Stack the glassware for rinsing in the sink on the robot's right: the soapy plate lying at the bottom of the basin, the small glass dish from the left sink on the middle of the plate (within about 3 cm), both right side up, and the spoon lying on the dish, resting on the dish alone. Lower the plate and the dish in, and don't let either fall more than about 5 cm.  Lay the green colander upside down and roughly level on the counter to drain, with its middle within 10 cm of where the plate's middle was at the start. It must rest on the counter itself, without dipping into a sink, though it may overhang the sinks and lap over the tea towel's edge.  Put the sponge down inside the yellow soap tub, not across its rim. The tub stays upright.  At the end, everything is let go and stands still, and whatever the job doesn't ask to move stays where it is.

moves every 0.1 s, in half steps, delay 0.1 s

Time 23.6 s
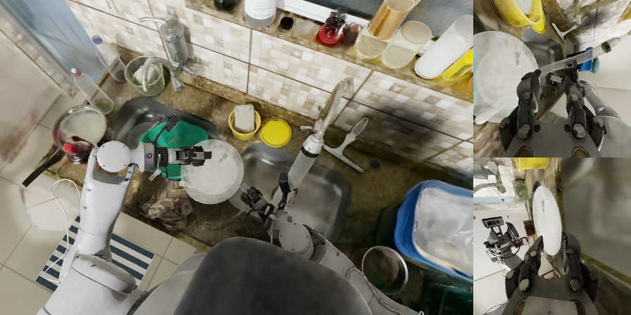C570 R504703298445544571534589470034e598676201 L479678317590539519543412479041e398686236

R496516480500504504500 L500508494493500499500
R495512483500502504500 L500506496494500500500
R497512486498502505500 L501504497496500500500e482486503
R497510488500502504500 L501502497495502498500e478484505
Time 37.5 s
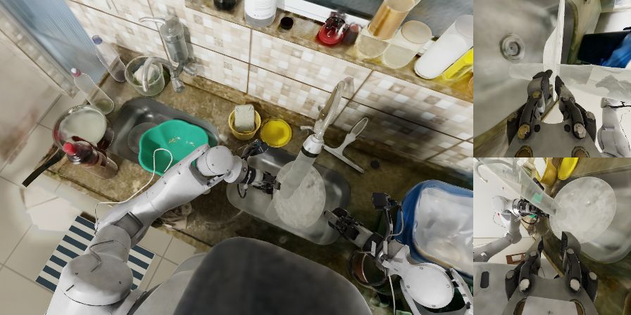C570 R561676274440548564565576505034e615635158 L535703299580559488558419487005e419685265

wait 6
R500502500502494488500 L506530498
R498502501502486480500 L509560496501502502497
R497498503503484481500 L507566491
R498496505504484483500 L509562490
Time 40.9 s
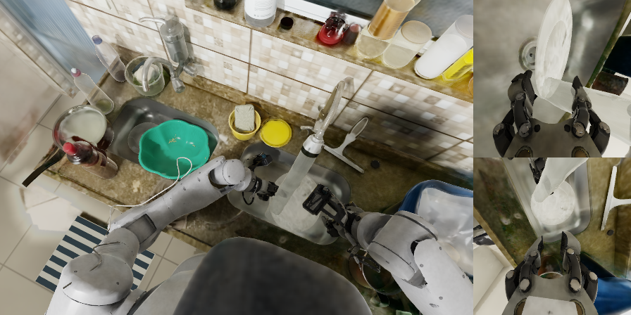C570 R561678274481592533565486575034e617642191 L539731298573567488566426485069e426688262

Re504484498 L497504499
L497504499
hold
hold
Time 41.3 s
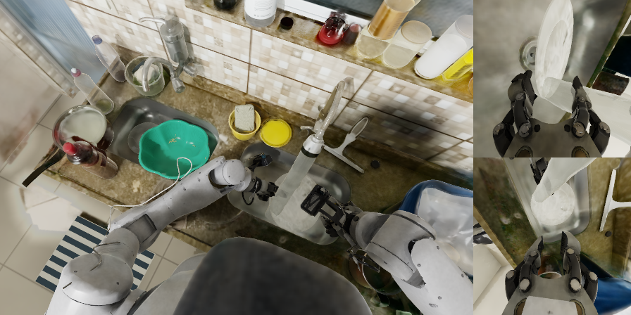C570 R561678274481592534563485576034e617640192 L539732298573568488566426485069e426688262

hold
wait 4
L472470501506506500500
L444442499513512499500
L428422508512512504492
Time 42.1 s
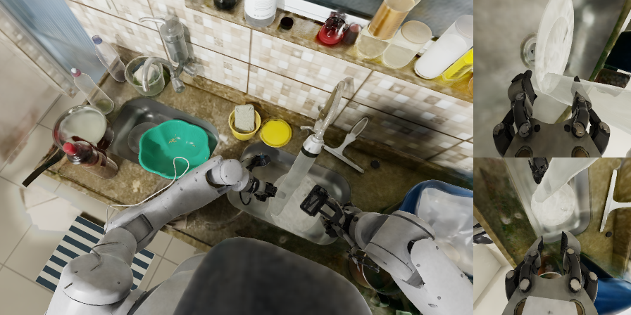C570 R560678274481592533563486576034e617640192 L535728297572568487566427481069e422687263

L424416510506510510492
L420420522507508512488
L417428530509508511492
L433456527514508518493
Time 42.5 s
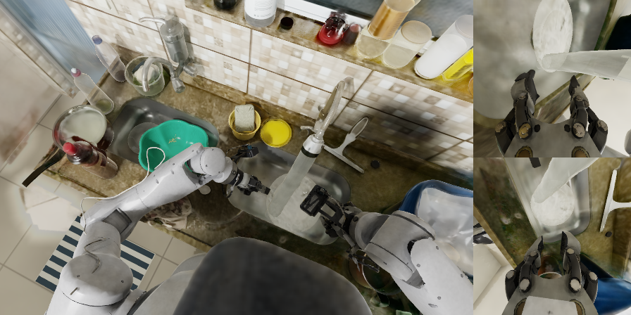C570 R560678274481592533563485576034e617640192 L519713299566574485569433472058e411679268

L456476525521508526500
L466484518525512529495
L465484519525512529500
L462486522523512530495
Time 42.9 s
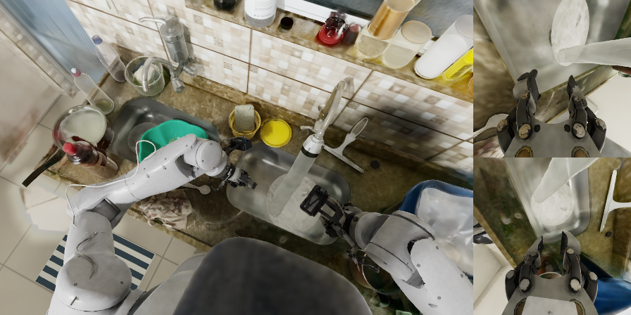C570 R560678274481592533563485576034e617640192 L508708304547588493578455458051e406669277

L462488522522512528500e489432548
L460488525524512527495e489428546
L456490529525512529500
L457492526525512529495
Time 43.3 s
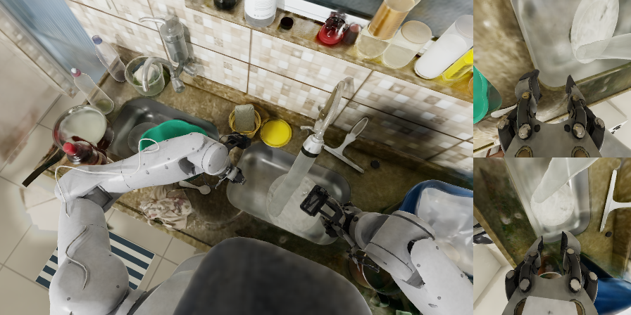C570 R560678274481592533563485576034e617640192 L500707307531595503581476446046e404658284

L457492526525510529500
L458492524523510530500e503438529
L460492523523512530500e506432530
L459492526525512529495
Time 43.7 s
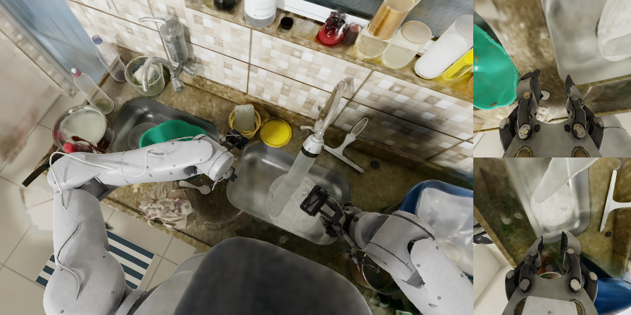C570 R560678274481592533563485576034e617640192 L491707312510598518579503438042e405648289

L459494521523512530495
L458496519520512528494
L461494520520512527500
L452500515496510521500
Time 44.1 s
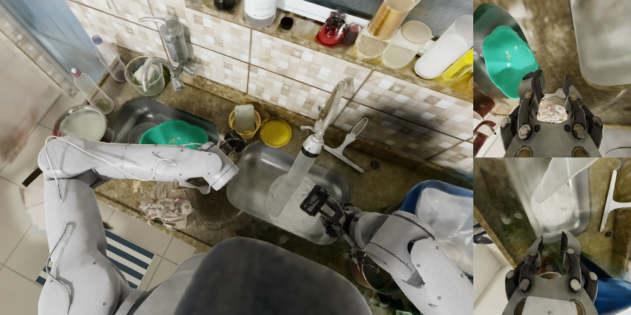C570 R560678274481592533563485576034e617640192 L482707316492594532570528434036e407636294

L447504513476506514500
L464502517483498505500e485472495
L470504512484498504500e493474499
L466506507480502508500
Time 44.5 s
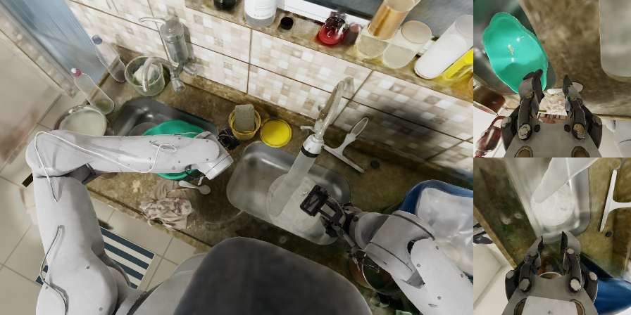C570 R560678274481592533563485576034e617640192 L474708317485597521564525428035e406630294

L464508508480500508500
L483504505489500505500
L486504503492498501500e503474503
L485506500488500503500e506470504
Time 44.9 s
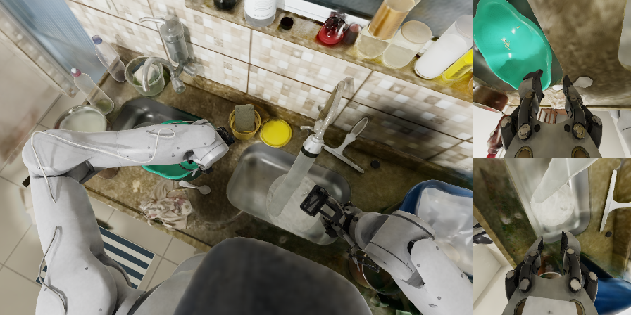C570 R560678274481592533563485576034e617640192 L468709317481598509562519424035e405628294

L482502509492502506500
L488502507493502503500
L488504503493500503500
L487504501491500504500e510474504
